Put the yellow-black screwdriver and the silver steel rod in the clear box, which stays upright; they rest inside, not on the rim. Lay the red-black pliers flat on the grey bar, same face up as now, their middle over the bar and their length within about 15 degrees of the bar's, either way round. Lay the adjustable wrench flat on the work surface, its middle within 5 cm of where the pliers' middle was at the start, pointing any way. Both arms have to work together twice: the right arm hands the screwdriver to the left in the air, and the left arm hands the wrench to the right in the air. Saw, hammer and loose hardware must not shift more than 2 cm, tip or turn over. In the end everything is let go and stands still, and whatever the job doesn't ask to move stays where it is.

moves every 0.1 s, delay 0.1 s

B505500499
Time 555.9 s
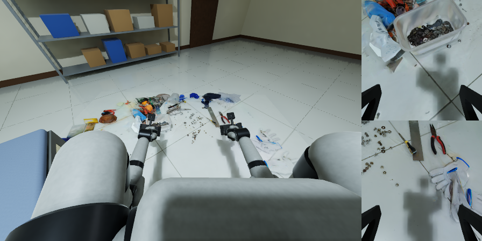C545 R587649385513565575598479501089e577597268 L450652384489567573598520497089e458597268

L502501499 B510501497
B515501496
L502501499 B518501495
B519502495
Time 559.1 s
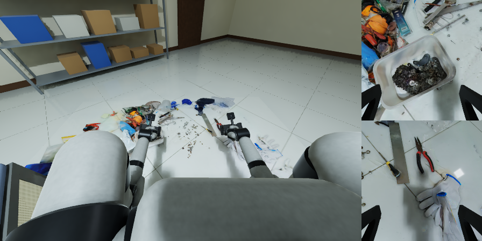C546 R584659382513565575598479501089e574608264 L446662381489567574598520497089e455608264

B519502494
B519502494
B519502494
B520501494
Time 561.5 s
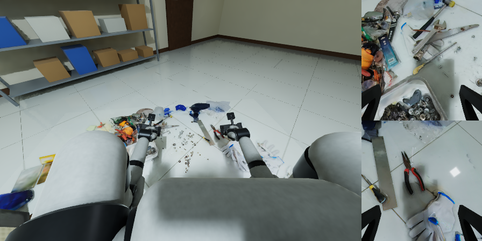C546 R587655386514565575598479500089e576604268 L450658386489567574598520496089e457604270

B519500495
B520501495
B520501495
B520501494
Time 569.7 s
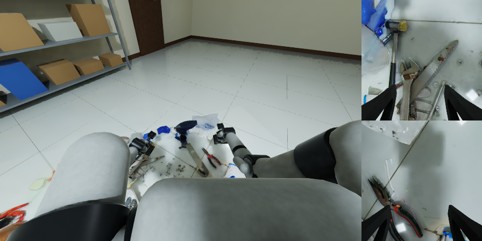C545 R574688374509593536600490500062e562593290 L444682353505593537584516449050e435597261

R486517503494500503494 L492519478491507503492
R486521499494500503494 L495521474489510503492
R482517503494499503500 L497517481492507502500
R487513503495500502500e488517507 L494512490496503501500
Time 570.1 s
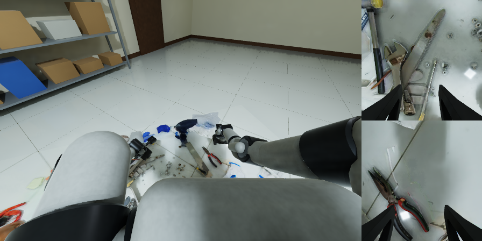C546 R566689371506596528600494500056e554585296 L438683343504597525578513438042e425592259

R493516500496501502495e490520505 L497516486494506501492
R492514501496500502495 L496515486494505501492
R490517501494500502500 L496516484493505501495
R491517500495500502500 L498517483493506501500
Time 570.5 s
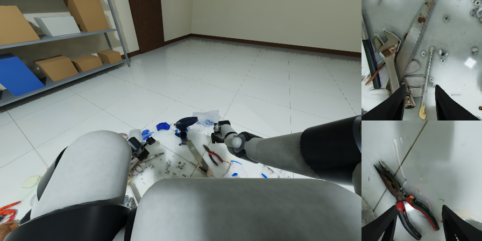C545 R563684371505598521600495499051e550582299 L436676340504598519573510433033e419586260

R494514502496501502500 L498515486494504501500
R498508503 L499510493497501500500
R497508503498500501494 L499509494497502500491
R494511499496500501494 L499510489495504500491
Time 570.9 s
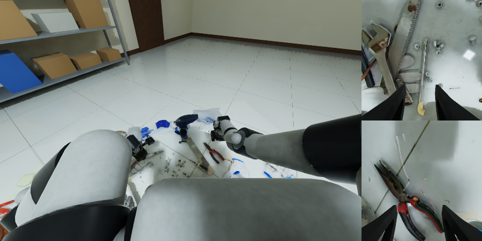C546 R563679373503599517600497500049e551579302 L436671335503599513572507430029e417581259

R493513498496500501500 L498511488495504501500
R494513498496500501500 L499513488495503501500
R495510498497501501500 L500511489496503500500
R496508501498501501500 L500509492497502499500
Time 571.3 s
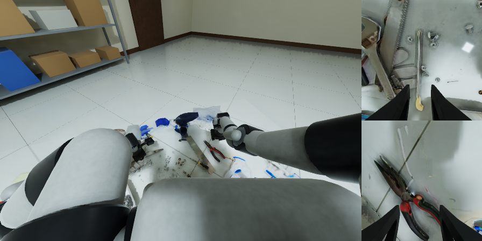C546 R563677372502599512600498500045e553577303 L438668332502600508568505427024e417577259

R496507500498500501500 L499507492497502500500
R497507501498500501500 L500508493497502500500
R498506501 L499507492496502500500
R498504503 L499506496
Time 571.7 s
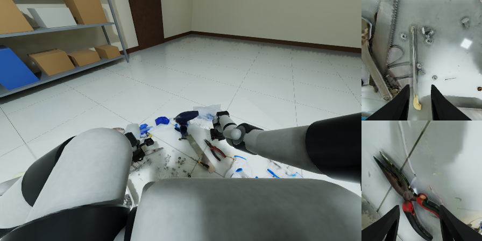C546 R563674371501600508600499500045e554575305 L438665330502600505566502425024e416572260

R498501503 L500504497
R499500502 L500502499
hold
L500502499
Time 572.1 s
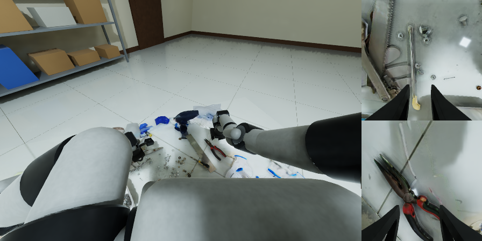C545 R561676371501600509600499499045e551577304 L437667330502600504565501424024e414574260

L500502498
L499502498
L500502499
L499502499
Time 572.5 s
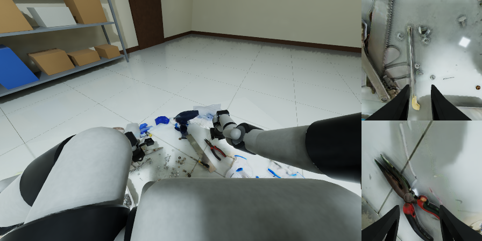C545 R561675371501600509600499499045e551577304 L437667329503600503565501424024e414574260

L499502499
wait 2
R504501502501500499500e501503499
R516498507503499497500e505506498
R532494512505498493500e510510495
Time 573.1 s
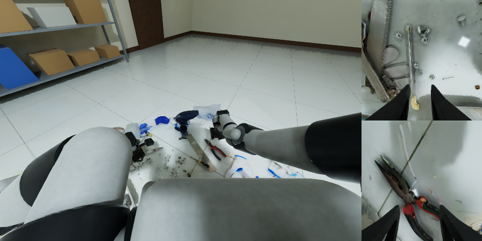C545 R562675373502599511600498500045e552579303 L437667329503600503565500424024e414574260

R547490516507498490500e516514492
R552487518508496488500e521517489
R545484518509492488500e524520485
R534482517510488488500e526522480
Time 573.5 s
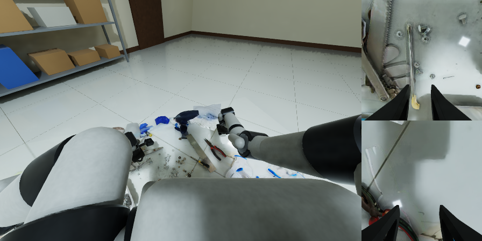C545 R579667382517596524598481507045e558584298 L436667329502600503565501424024e414574260

R518486510508485489500e527522476
R500492501506481491500e528520473
R478499490504477494500e528519470
R461508476501475497500e528518467
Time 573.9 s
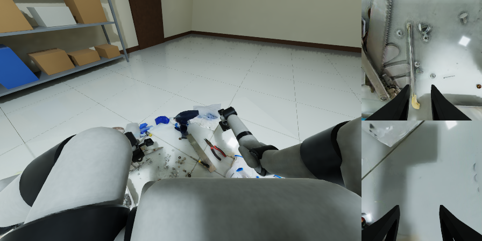C545 R577660386519589540589467531045e569592289 L436667329502600503565501424024e413574260

R448518459497474500500e527515466
R440523444494474502500e525512466
R438525433492476504500e523508467
R443524426491478506500e522505469
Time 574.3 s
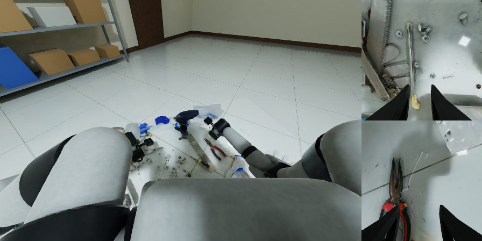C545 R550666367501592539572472563045e578597276 L436667329502600503565501424024e413574260

R451520425490481506500e519503472
R462515432491484506500e516501477
R472510447493489505500e511500483
R486507468495494503500e507499490
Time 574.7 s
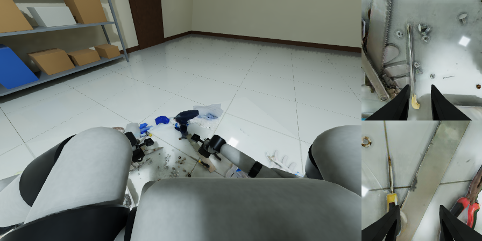C545 R531671340484595526557487581045e584598267 L436667329502600503565501424024e413574260

R496504488498497501500e502499496
R502502498
R502501500
R502501501
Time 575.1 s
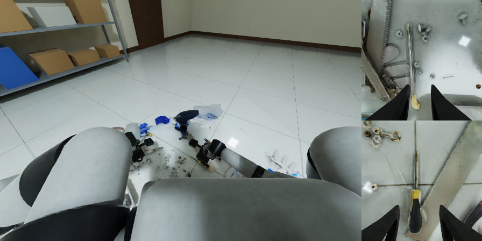C545 R529672336482596523555490583045e586598265 L436667329502600503565501424024e413574260

R502501501
R502502501
R501502500
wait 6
L498505501e500498503
L492511504501499499500e500491511
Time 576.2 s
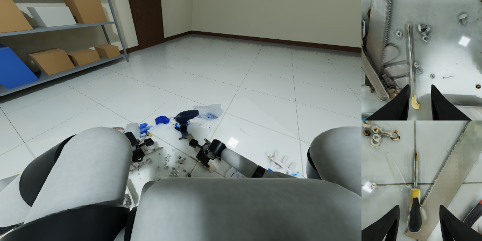C545 R530672336482596523555490583045e586598265 L437667329503600502565500424024e413573261

L483515507502497499500e500485516
L479511508502496501500e500487514
L486502509502498502500e500493508
L496499507
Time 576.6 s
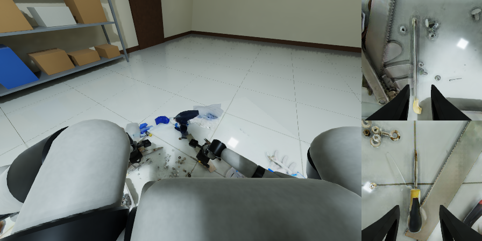C545 R530672336482596524555490583045e586598265 L431671330503600504568501427024e413569265

L500502502
L500504499
L499503499
L498502500
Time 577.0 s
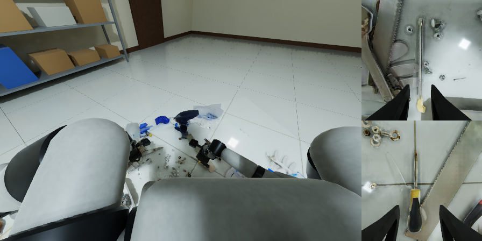C545 R530672336482596524555490583045e586598265 L431671331503600504568501426024e414569266

L500502500
L500502500
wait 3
R503514498500502500500 L503516503
R506526495500503500500 L506530507
R508533491499504499500 L511534507
R503531493499503500495 L513533502499502497500
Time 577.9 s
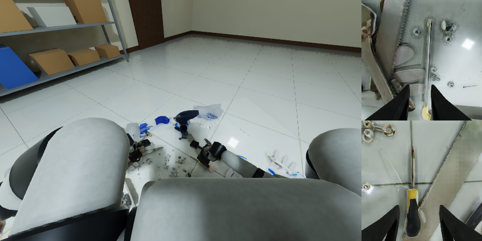C545 R532680334484596524557489582045e584600263 L431679334501600505568503427024e417574267

R499528499500502500495 L508532499
R499522501 L503527497
R498515500 L504522497
R498509501 L505514500
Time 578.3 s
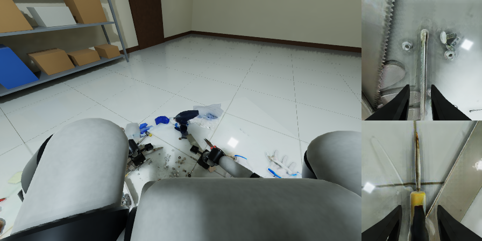C545 R532688334484596524558490581040e581602262 L432689333503600505567502426024e422581269

R500507501 L503509500
R500505500501500500460 L500505501500499500476
R500503501501500500460 L499502501500499500476
R500503500500500500475 L500501501500500500490
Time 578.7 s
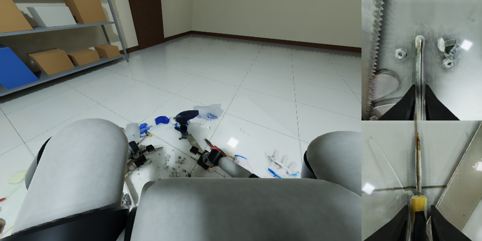C545 R532689334483595525558489581019e580603262 L433691333503600505567501426008e424582269

R501503499499501500482 L500501500500500500493
R501503499499501500482 L499501500500500500493
R501503499500501500482 L500501500500500500493
R500491499 L499492500
R500479499499501501490 L499482500
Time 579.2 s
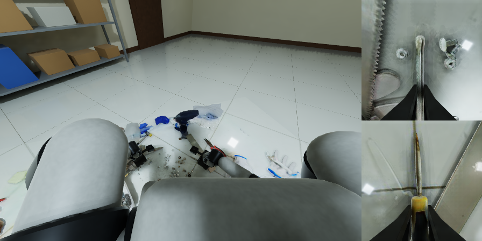C545 R532689334484596525558489581019e581603261 L434691333503600505567501426008e422581269

R496475501498501506490 L499471502
R493478503497502509490 L495464503
R494483502496502510490 L497465504
R493486501496502510490 L498466501500499500493
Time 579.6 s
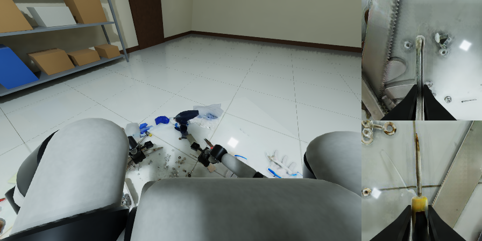C545 R530680335475594522561498579019e584602261 L433678335504600505567501426008e418575268

R492489500496503511490 L499465498499497500493
R490489500495503512490 L498463499
R492492499497501509490 L497474503500499500493
R491491501498501509490 L491485491501497500493
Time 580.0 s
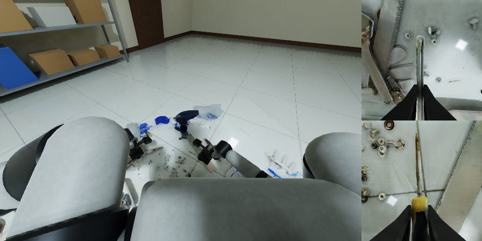C545 R528676336464591519564510576019e585602260 L433665333504600504569500427008e413567266

R490489500496502511490 L488491474500494499493
R489488501496502513490 L485495463498494499493
R488486502497502513490 L484499462498494500493
R488488501496502513490 L485500465499495500493
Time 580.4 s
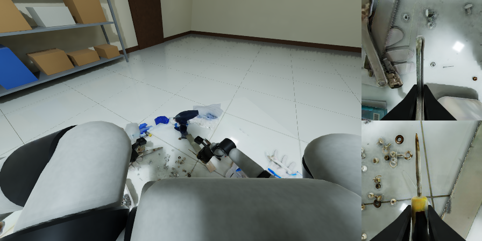C545 R525672336451586516564524573019e585602259 L428663322505600503575498434008e408559261

R488488501496502513490 L486501465499495499493
R491491501498502508490 L489501477499496500493
R491491500497502508490 L489501476499496500493
R488488501496502512490 L492502470499495498493
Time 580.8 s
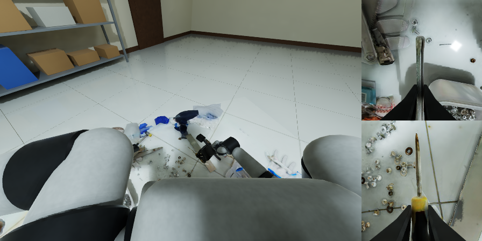C545 R523670336441580513563535569019e585603257 L423662313506600504579498438008e405550257

R490486503496502513490 L487503459497495499493
R492491501498501508490 L489502473498497500493
R490492500498501509490 L491501476499496500493
R489490500497502512490 L491501471500495499493
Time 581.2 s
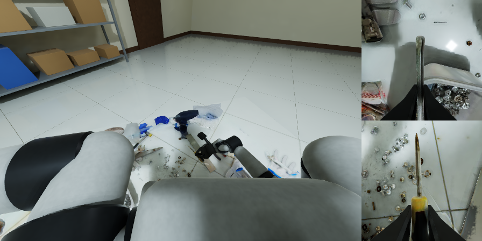C545 R520666337431572512560546566019e584604257 L419663302507600503582495443008e405542256

R491489502496503512490 L488501464498494499493
R493493500497502508490 L489501474498496500493
R492494500497501507490 L492501482500497500493
R493494500497501507490 L493501482500496500493
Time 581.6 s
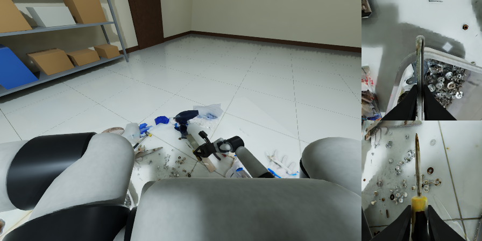C545 R518663338424564512556555562019e582605256 L416663292509600503584494447008e405537255

R495494501498501507490 L492502478498496500493
R495494500498501506490 L492502484499497500493
R495496499498501505490 L493501488
R495496499499500504490 L495501488499497500493
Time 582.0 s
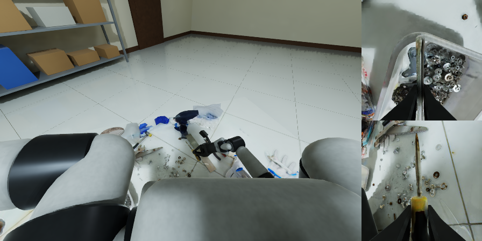C545 R517661338420559512553560560019e582605256 L414664286510599502586492449008e406534255

R496497500499500504490 L496501489
R496497500499500504490 L495501491
R496497500499501504490 L494502491
R495496500499501504490 L494502490499498500493
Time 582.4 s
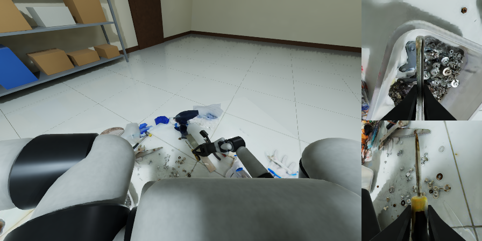C545 R516660338418556512552563558019e581606256 L413664283510599502587492451008e406533255

R496497500 L496501492
R497497500 L498501495
R498498500 L499501497
R498498500 L500501497
